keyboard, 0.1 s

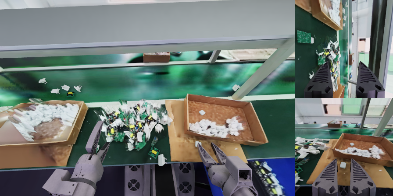R 261 561 131, 0 58 81, 100 -1 1, 54. L -192 464 158, 2 38 93, 0 -93 38, 119. Camera 646, -2 80 60, 100 2 0

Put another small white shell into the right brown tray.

R> f7 s2 z2
